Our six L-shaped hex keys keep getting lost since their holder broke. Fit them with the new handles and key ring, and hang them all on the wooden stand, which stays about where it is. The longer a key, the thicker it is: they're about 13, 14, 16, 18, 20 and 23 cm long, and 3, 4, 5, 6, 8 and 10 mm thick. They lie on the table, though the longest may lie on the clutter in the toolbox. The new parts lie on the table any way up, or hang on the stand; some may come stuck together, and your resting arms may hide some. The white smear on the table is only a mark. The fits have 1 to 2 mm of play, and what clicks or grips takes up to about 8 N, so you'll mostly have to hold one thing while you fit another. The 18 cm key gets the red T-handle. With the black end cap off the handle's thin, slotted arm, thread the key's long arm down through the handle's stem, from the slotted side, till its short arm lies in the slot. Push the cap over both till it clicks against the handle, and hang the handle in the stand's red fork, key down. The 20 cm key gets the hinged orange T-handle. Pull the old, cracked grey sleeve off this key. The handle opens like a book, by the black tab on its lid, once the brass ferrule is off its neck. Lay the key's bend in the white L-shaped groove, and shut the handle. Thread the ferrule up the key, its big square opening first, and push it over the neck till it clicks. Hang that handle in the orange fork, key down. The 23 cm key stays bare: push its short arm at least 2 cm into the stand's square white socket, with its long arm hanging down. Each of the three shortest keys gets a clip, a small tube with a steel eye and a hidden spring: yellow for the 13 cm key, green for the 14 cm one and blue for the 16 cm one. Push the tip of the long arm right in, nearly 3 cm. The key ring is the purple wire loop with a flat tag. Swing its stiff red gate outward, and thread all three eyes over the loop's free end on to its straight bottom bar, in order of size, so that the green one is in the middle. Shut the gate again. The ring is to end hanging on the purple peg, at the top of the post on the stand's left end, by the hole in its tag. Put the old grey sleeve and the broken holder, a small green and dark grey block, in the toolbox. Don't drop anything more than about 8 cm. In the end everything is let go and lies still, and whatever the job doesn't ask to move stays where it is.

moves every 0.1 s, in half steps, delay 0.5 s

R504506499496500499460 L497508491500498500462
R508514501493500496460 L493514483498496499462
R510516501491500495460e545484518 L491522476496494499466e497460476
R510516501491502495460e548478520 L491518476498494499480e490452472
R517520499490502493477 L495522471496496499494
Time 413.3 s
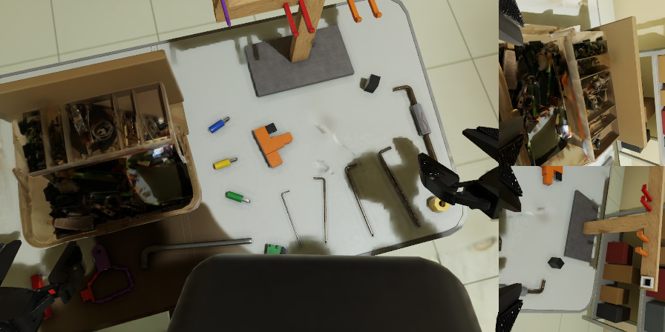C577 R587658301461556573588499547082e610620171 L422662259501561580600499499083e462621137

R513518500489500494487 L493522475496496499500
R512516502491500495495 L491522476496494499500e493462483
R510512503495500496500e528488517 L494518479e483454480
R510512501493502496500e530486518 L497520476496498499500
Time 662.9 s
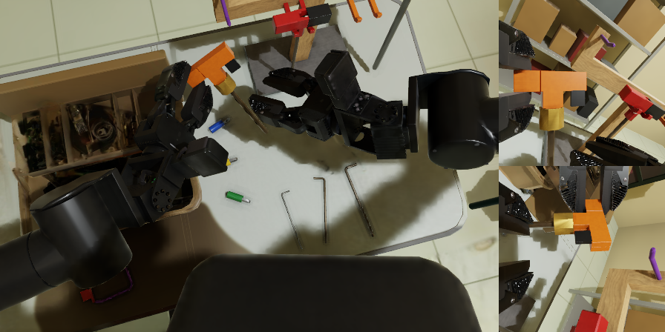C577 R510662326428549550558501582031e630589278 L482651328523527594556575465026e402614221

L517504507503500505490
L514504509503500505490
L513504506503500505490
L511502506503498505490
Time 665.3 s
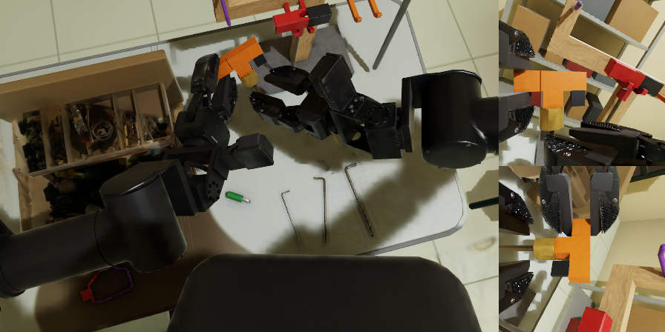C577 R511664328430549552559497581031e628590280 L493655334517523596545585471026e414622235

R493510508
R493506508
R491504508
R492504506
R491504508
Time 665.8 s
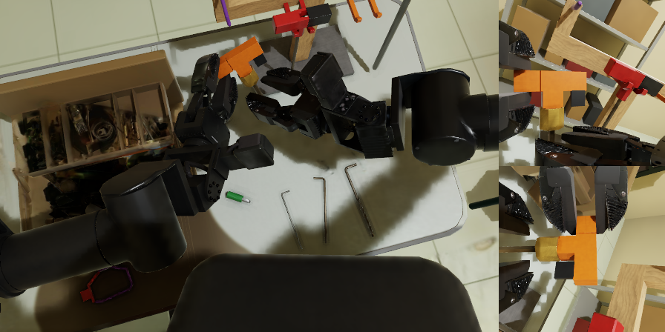C577 R509668329432552552560499580031e625590282 L493655334517523596544585471026e414622235

R493504508
R494504506
R497500503500500500469
R497498501500500500469
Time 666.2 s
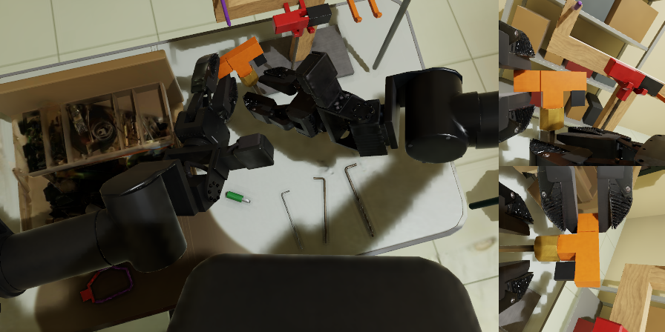C577 R508670330432552552560499580031e623591283 L493655334517523596544585471026e414622235

R499498502500500500478
R498498499500500500489
R498498499500500500489
R498498499500500500489
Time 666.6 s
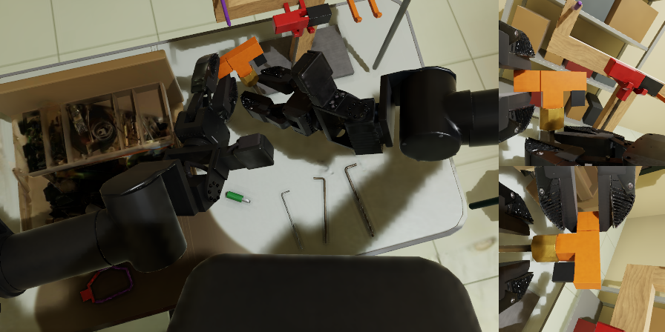C577 R507671331432552552560499580027e622592284 L493655334517523596544585471026e414622235

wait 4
L500500500500500500516
L500500500500500500516
L500500500500500500514
L501506498497500501507
L501506498
L499504497
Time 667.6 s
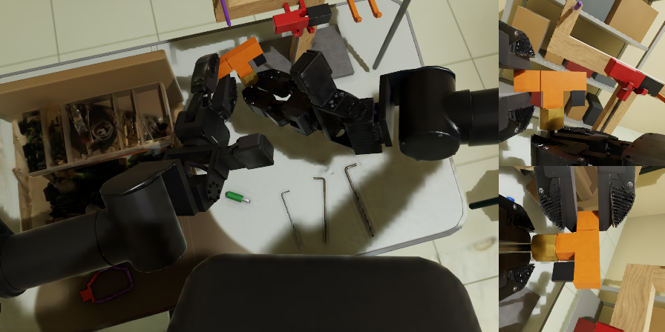C577 R507671331433552552561499579012e622592284 L493655334517523596544585472026e414622235

L498504499
hold
L495500488
L495496477
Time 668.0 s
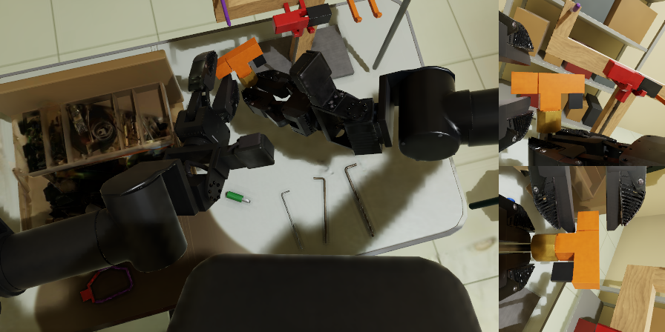C577 R507671331433552552561499580012e622592284 L493654334517523596544585472040e414622235

L495494471
L493496468
L494496473
R510494495502502501490 L495500477494498498506
R520490490506502500490 L493500481493496496506
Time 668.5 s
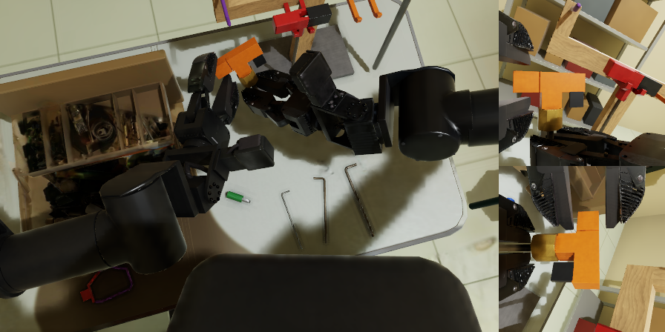C577 R507671331433552552561499580012e622592284 L493654333517523596544585472041e413622234

R524492483509502499490 L491496482493496496505
R523494480507504498490 L491498482492496498500
R522494478507504498490 L491496482493496496500
R522494478507502498490 L493496483493498496500
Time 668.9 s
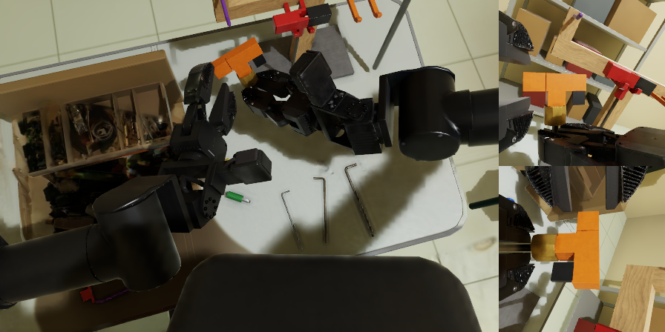C577 R507671331433552553561498579012e622592284 L492653327517524596544585471041e412622232

R522496478507502498490 L491496482492498498500
R523496480507504498490 L490498484490496497500
R523496480506504500490 L490498484491496495500
R525494481506502500490 L492496485491496495500
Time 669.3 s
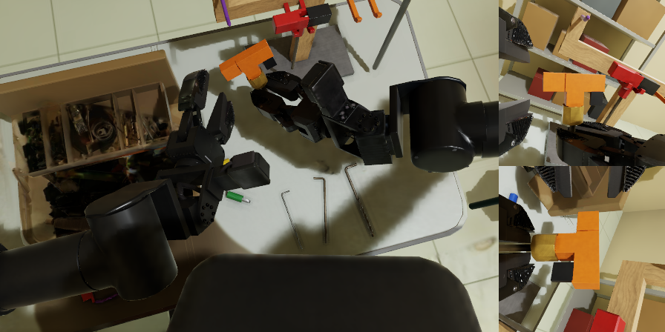C577 R511668329434549558563493578012e626592281 L490653323515529595547582468046e411623230

R525494481507502498490 L492498485491496495500
R525494481507504498490 L494496486491496495500
R524496478506504500490e522508471 L494496486491496495500
R525498481504502499490e522508471 L494494486491496495500
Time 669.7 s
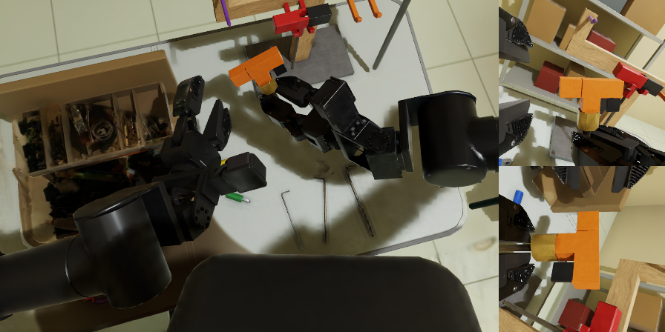C577 R516666326436546562564487576012e629592278 L489652320514534593550579464046e411623228

R527496488504502501490 L492496485491496495500
R527494496505502504490 L494496486491496495500e499498502
R527498494505502504490 L494498486491496495500e496494505
R529498495505502504490 L490494491491496495500
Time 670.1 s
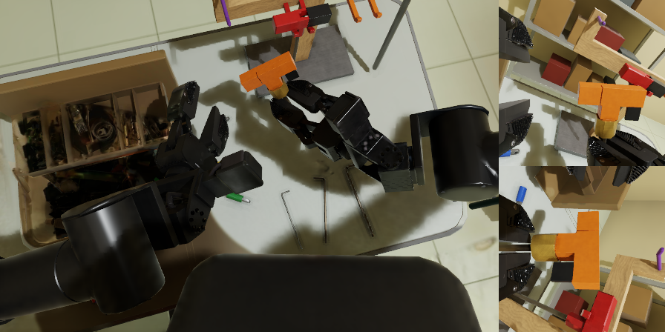C577 R521664323438542566566482573012e633591273 L487652317512540591553575460046e412625226

R530498497505502504490 L489494488491496495500
R532498498505502504490 L492494487491496495500
R530500497505502504490 L494496487493496496500e501500503
R529502503503502505490 L494496487494496494500e498494506
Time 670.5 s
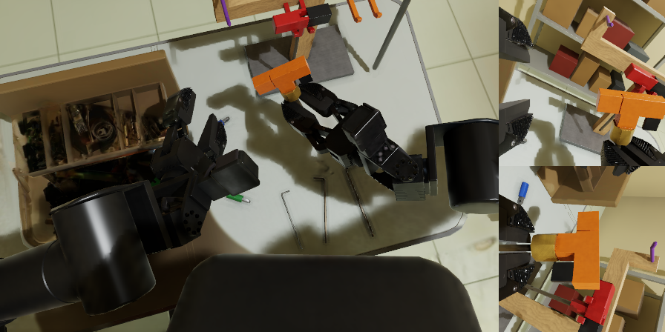C577 R526662322438537569567480571012e638592267 L486652313511546588556570456046e413627226

R527504508502500507490 L489498488491496495500
R527502513501500509490 L487498488490494497500
R529504514501500509490 L492498487491496495500e497492510
R529502514501500509490 L492498487491496495500
